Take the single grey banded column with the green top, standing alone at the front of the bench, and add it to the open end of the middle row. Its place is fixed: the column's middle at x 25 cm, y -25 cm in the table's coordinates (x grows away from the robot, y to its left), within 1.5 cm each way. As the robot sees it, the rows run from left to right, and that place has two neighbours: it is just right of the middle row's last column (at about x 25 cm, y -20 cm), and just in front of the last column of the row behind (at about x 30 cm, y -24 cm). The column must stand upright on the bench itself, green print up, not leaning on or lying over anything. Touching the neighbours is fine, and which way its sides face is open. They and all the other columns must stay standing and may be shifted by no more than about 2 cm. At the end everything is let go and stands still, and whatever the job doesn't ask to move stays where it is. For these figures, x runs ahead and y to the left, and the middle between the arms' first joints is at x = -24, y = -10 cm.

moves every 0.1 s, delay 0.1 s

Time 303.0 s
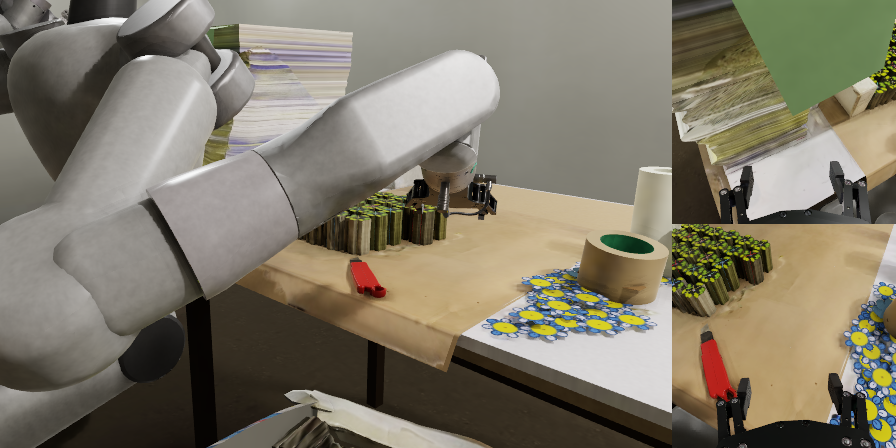C515 R535544430521549584597502475071e452537343 L396511565576558527535497407071e312513489

R477500552506487499500e525502501
R475500551505487499500e527500501
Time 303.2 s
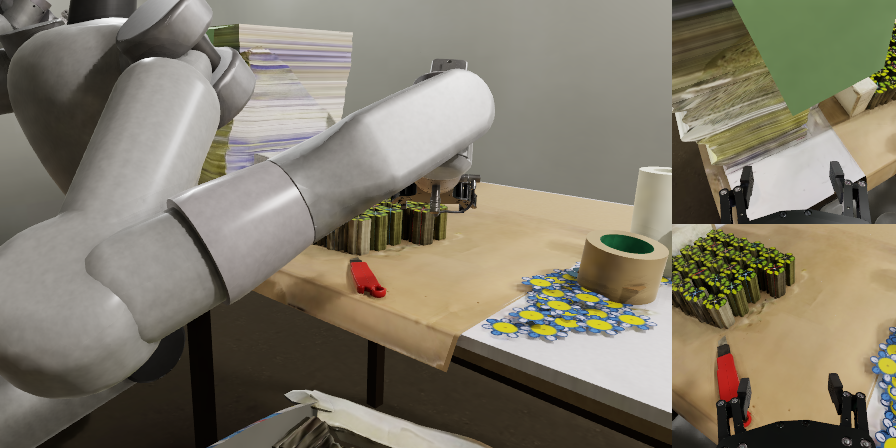C515 R530544444512544589599502486071e458539343 L396511565576558527535497407071e312513489

R473503549503487499500
R471501549503487499500
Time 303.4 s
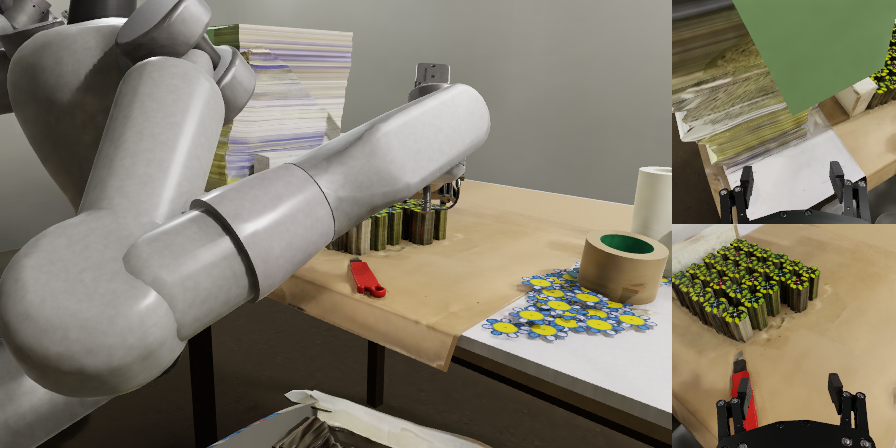C515 R525545454504542590600502494071e464539344 L396511565576558527535497407071e312513489

R470501548503487499500
R468501547502486499500
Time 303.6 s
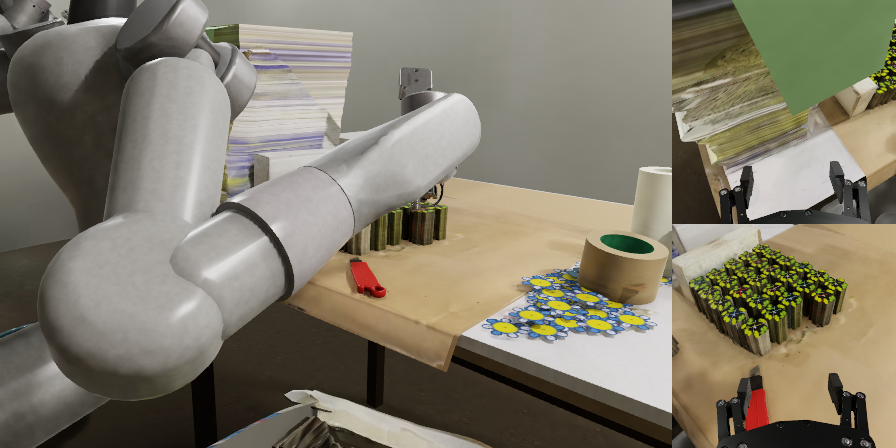C515 R519546464496541591600502503071e471540345 L396511565576558527535497407071e312513489

R467502545501486499500
R466503542497487498500
